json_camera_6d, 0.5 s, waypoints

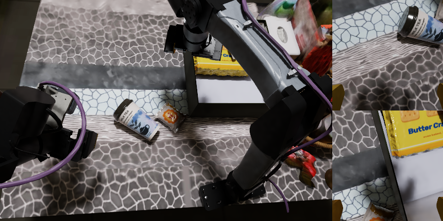R 74 -166 652, 6 7 100, 98 18 -7, 93. L -221 44 535, 14 -11 98, 95 29 -10, 93. Camera 730, 13 -37 -92
{"right": {"position": [0.074, -0.166, 0.652], "rotation": [0.180, -0.982, 0.058, 0.982, 0.176, -0.069], "gripper": 0.093}, "left": {"position": [-0.221, 0.044, 0.535], "rotation": [0.274, -0.951, -0.144, 0.951, 0.290, -0.104], "gripper": 0.093}}

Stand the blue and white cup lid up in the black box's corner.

{"right": {"position": [-0.038, -0.090, 0.653], "rotation": [-0.413, -0.894, 0.171, 0.907, -0.386, 0.168], "gripper": 0.093}, "left": {"position": [-0.146, 0.061, 0.597], "rotation": [-0.289, -0.939, -0.186, 0.938, -0.317, 0.141], "gripper": 0.093}}
